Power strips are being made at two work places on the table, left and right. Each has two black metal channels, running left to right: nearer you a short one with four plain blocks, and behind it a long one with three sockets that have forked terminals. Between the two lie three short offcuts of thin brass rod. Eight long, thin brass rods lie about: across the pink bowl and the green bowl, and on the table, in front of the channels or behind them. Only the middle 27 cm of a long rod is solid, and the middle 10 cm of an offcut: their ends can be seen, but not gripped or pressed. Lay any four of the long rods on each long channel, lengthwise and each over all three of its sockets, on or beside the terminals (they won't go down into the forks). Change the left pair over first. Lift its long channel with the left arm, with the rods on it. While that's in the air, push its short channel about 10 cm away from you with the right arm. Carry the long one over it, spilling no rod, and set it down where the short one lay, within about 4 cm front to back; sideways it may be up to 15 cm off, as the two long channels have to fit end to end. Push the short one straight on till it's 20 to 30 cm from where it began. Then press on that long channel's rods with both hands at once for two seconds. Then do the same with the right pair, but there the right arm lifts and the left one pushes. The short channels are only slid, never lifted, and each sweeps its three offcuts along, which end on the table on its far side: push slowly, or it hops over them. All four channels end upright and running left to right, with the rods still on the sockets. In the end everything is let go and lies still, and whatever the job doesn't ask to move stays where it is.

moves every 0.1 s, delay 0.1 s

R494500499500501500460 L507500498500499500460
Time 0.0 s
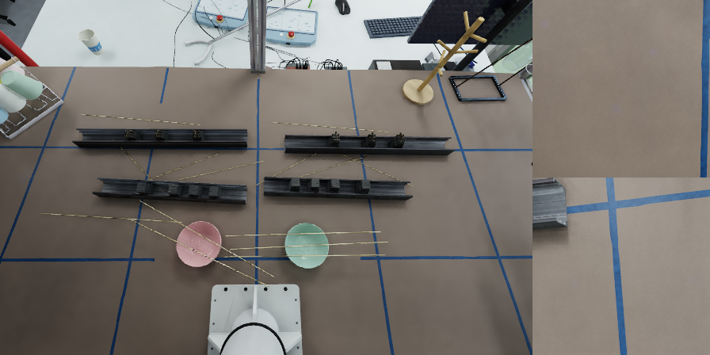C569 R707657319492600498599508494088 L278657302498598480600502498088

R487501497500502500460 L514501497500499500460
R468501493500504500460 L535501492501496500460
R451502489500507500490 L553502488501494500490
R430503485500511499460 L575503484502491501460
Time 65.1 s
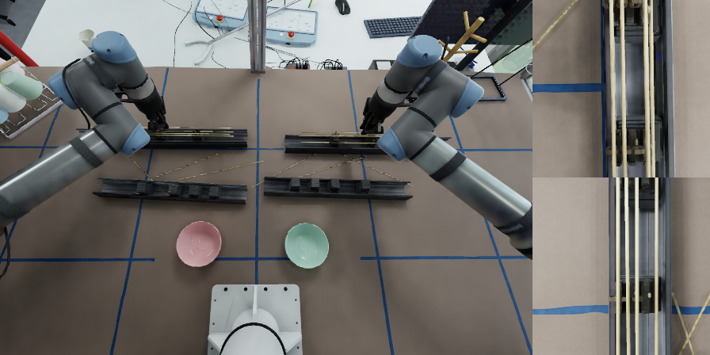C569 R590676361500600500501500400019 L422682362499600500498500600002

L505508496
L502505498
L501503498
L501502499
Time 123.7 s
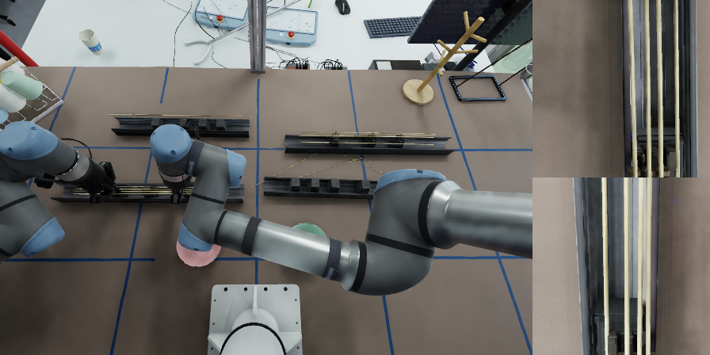C569 R439684305475597499501500400000 L392685305500600500498500600000

R502502500
R502502500
R502502500
R502501500
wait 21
R500497500 L500497500
R500494500 L500493500
R500491500 L500491500
R500489500 L500489500
R499490501 L500490500
R500492501 L499493500
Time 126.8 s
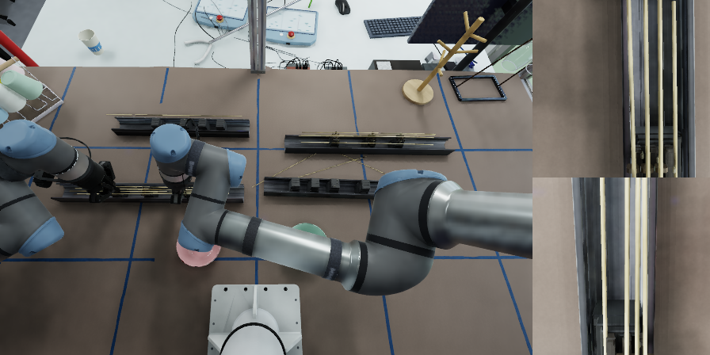C569 R440683305476597499501499400000 L392684305500600500498500600000

R500495502 L499495500
R500496501 L499497500
R500497501 L499498500
R500497501
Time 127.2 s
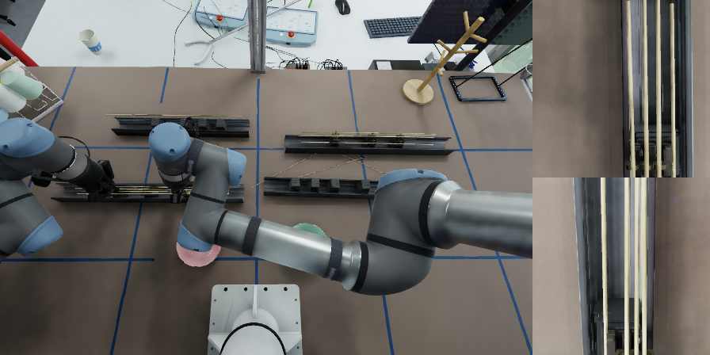C569 R440682305476597499501499400000 L392683305500600500498500600000

R499498501
R499498501
hold
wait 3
R502494501501500500540 L500500500500500500540
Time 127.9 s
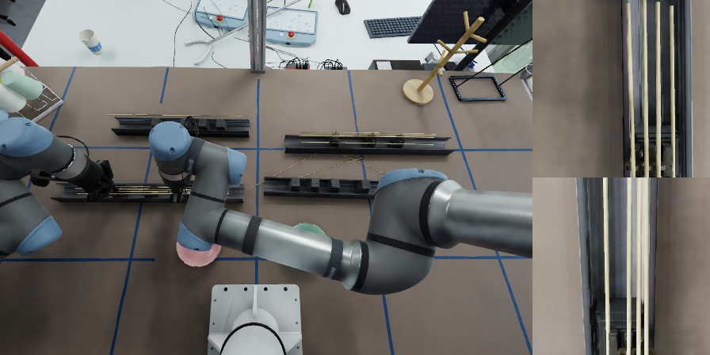C569 R440681305476597499501499400000 L391682305500600500498500600000

R506488502500500499540 L500500500500500500540
R520479507500500499540 L503494500500500500540
R535473512500500498540 L506488500500499500540
R559479519500500498540 L519476501501496499540
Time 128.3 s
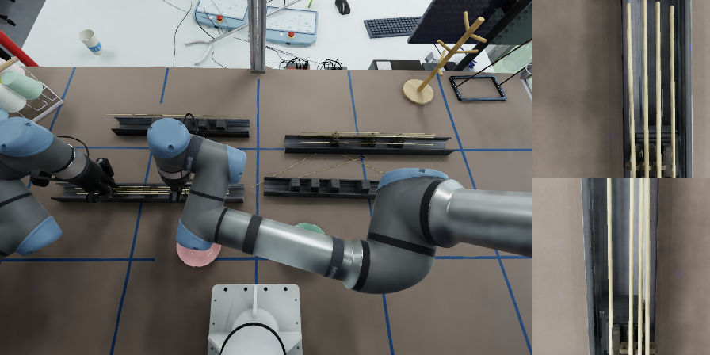C569 R441678306476597499501500400023 L391682305500600500498500600024

R577485524500500497540 L533467501501492498540
R592493529500500496540 L556468502502487496540
R602498532500500496540 L576473503503483495540
R607501533500500495526 L592480503504479494533
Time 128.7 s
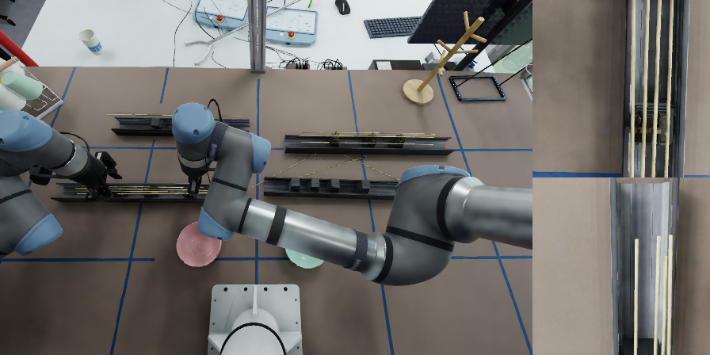C569 R457674312478598499501500400061 L399676305501600501492499600062

R609502534500500495511 L603485503504476493518
R610502534500500495500 L609488503505473492509
R610502534500500495500 L613489503505471491507
R611502535500500495500 L614489503505470490500
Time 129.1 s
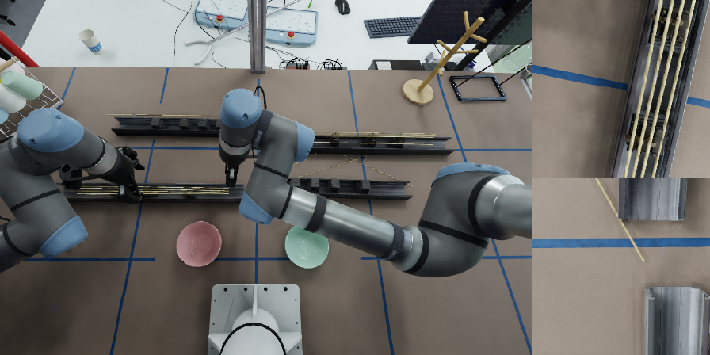C569 R482674321482598500501500400080 L422671307506600505473496596087

R611503535500500494500 L614490503505468490500
R611503535500500494500 L614490503505468490500
R611503534500500494500 L615490503506467490500
R611502534500501494500 L615490503506468490500
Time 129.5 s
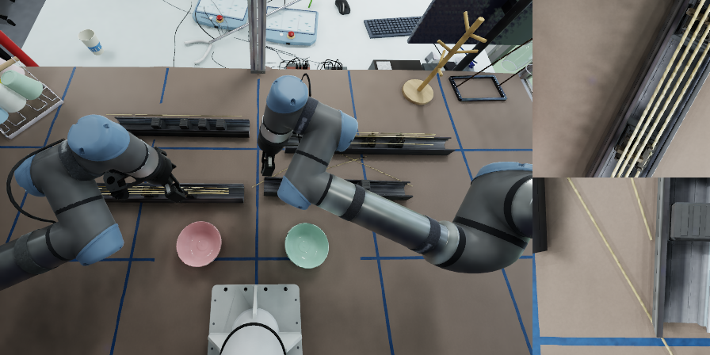C569 R509675330486599500502500400080 L449669308512599512449495586088

R611502534500501494500 L615490503506469490500
R611502534500501494500 L614490503505470491500
R611502534500500494500 L614490503505472491500
R611502534500500495500 L608491503504475492500
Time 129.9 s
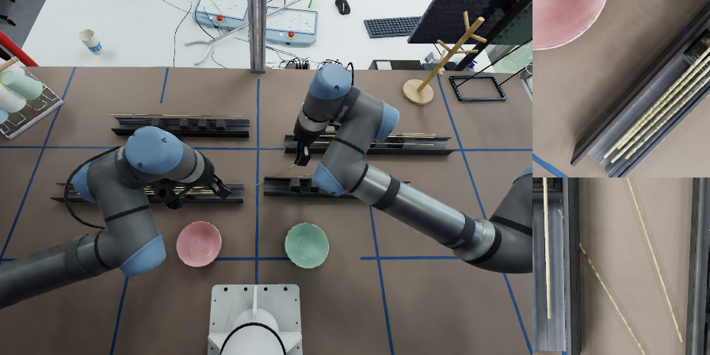C569 R535675339491600500501500400080 L477667310515597521428496570088

R611502534500500495500 L603491503504478493500
R610502534500500495500 L589492502503482495500
R610502534500500496500 L577493501502486496500
R604502533500500496500 L558495500502490497500
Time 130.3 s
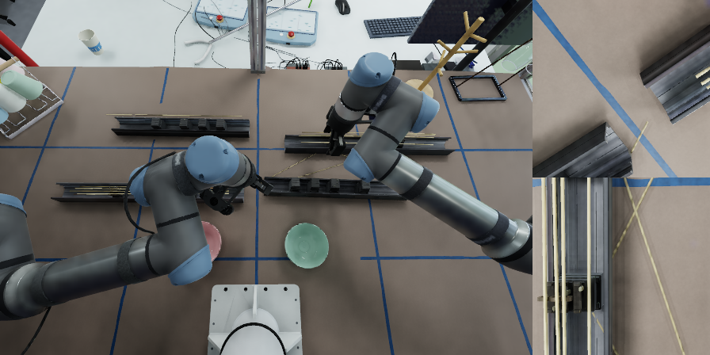C569 R561675348496600500501500400080 L501665311516595527416499555088

R600503531500500496500 L543496500501493498500
R586503526500500497500 L528498500501496499500
R575502522 L517499500
R557502517 L509499500
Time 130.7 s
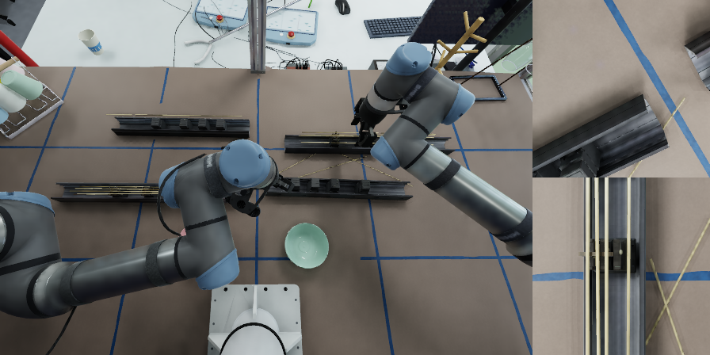C569 R584676356499600500501500400080 L512664311516594529413500549088

R543502512 L505500499
R528502507 L503500499
R517502504
R510501502
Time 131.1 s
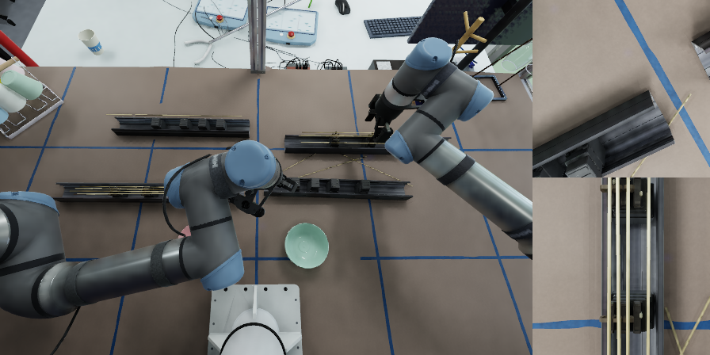C569 R595676359499600500501500400080 L514664311516594530412499548088

R506501500
R504501500
R503501499
R502501499
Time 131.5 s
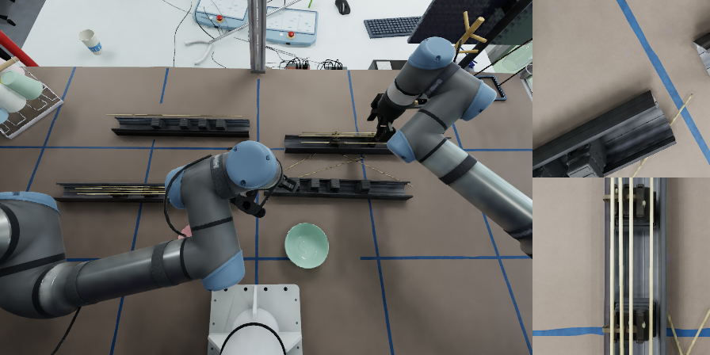C569 R597676360499600500501500400080 L514664311516594530412499548088

hold
hold
hold
hold
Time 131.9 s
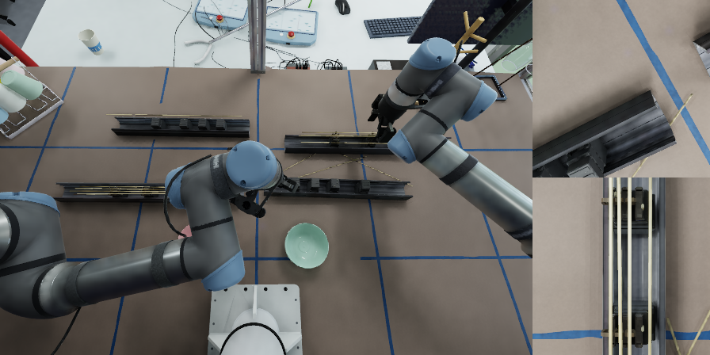C569 R597676360500600500501500400080 L514664311516594530412499548088

hold
R499507500
R499514500
R499533500
R500551500
R500559500
R500563500
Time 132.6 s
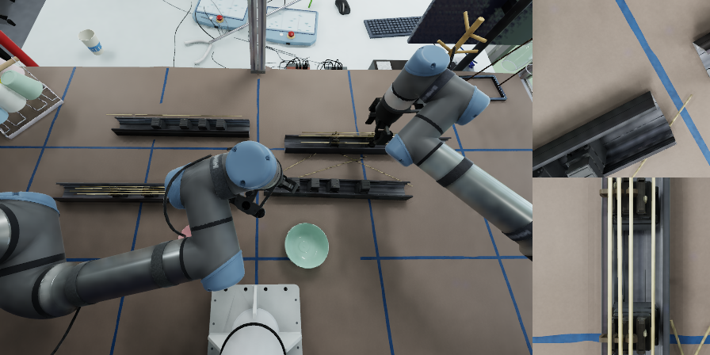C569 R597683360499600500501500400080 L514664311516594530412499548088

R500553499
R499542500
R498527500
R498516500
